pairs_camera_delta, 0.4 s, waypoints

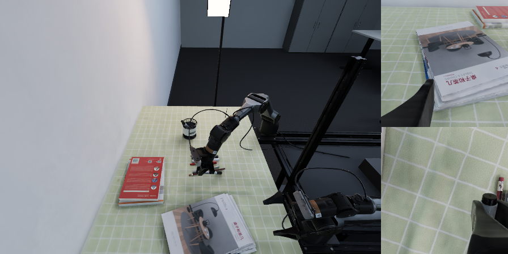R 43 206 889, -34 81 48, -33 -58 75, 14. L 278 306 660, -95 26 20, 0 -61 79, 100. Camera 771, 1 -79 -61

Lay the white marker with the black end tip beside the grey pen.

R: position x=-4 y=+27 z=+16 rotation rx=-0.1 ry=+0.4 rz=-0.3 grip=-6
